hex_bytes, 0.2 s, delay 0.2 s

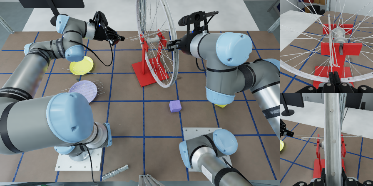R 142 451 472, -26 64 72, 94 0 34, 24. L -99 581 639, 78 55 30, 36 0 -93, 4. Camera 942, 0 89 46, 100 0 0

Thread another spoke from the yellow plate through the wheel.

800800800800800800FF6831800858800800800FF9
